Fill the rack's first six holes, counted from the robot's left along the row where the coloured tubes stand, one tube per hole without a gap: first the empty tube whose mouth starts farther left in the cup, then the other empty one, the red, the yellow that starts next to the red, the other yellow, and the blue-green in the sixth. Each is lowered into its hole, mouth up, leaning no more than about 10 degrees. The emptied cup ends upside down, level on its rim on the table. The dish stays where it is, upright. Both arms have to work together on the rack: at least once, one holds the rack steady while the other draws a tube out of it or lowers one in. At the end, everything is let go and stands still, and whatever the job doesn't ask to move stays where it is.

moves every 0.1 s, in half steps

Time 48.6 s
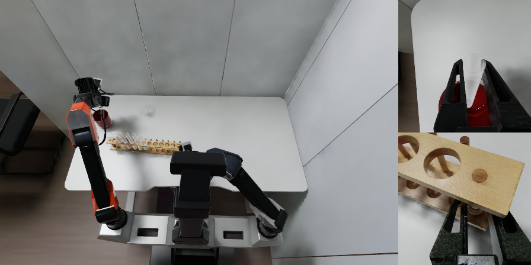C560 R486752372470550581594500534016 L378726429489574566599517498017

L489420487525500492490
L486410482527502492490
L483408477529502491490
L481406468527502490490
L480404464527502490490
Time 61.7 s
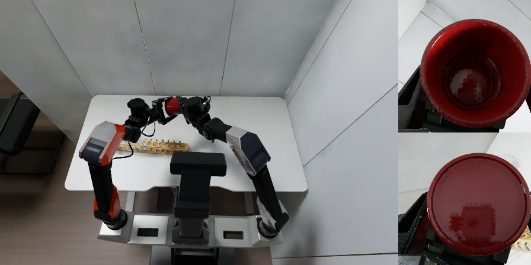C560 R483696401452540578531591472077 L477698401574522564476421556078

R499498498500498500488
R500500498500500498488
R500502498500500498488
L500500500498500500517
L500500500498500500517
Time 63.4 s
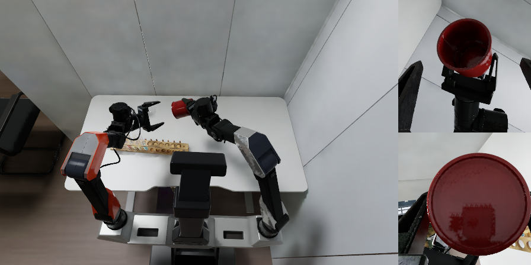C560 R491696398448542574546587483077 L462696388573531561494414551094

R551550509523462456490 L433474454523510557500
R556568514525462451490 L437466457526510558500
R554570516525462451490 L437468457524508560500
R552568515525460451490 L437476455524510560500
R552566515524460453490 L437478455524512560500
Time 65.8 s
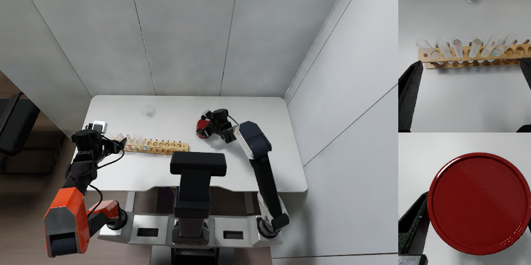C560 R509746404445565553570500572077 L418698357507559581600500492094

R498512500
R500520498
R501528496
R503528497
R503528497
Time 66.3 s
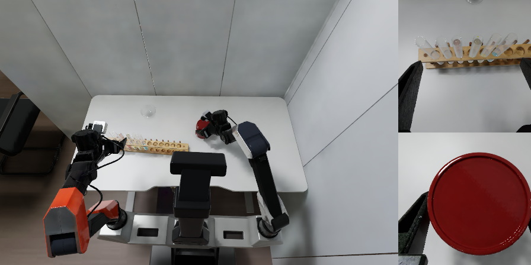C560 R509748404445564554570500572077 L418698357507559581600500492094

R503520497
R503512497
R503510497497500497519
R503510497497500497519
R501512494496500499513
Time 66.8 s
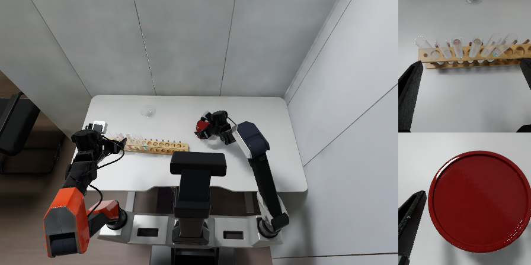C560 R509749404445564554569500572094 L418698357507559581600500492094

R501510496
R503508497
R502506499
R500504498
R511486490
R519468480
R529448474
R535434476
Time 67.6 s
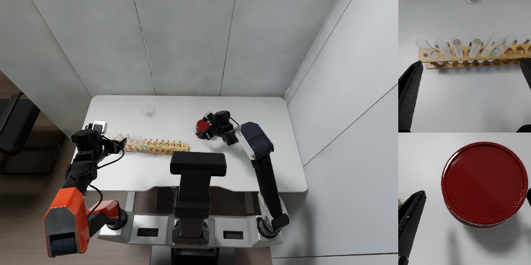C560 R512743400445565552569500572094 L418698357507559581600500492094

R540430471505504503500
R544428466507506506500
R548420458508506508500
R552410458512506509500
R552412459512506509500
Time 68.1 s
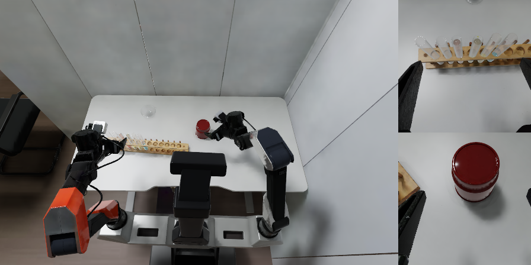C560 R521727391444560557571499571094 L418698357507559581600500492094

R547420462510506509500
R536442474506506508500
R525460482505504505500
R515482491
R509496498
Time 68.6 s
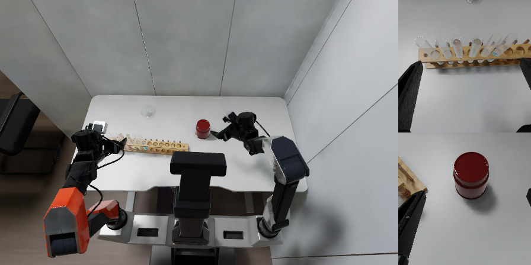C560 R528714385442553562573499569094 L418698357507559581600500492094

R506498500
R506500501
R504500501
R504500501
hold
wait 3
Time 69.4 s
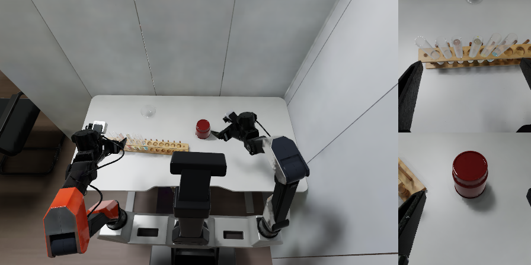C560 R528714385442553562573499568094 L418698357507559581600500492094

hold
hold
hold
hold
hold
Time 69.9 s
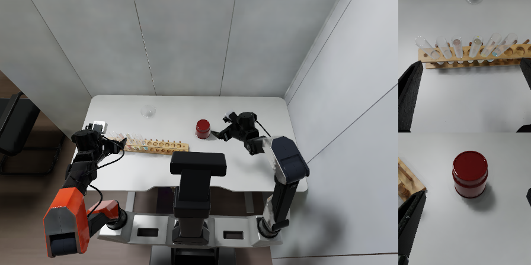C560 R528714385442553562573499568094 L418698357507559581600500492094

hold
hold
hold
hold
hold
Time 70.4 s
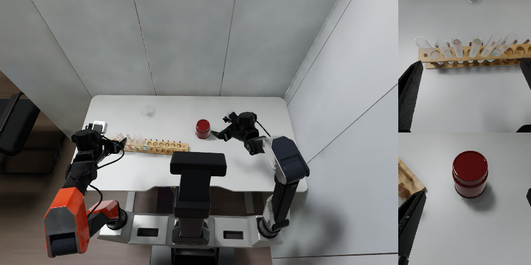C560 R528714385442553562573499568094 L418698357507559581600500492094

done
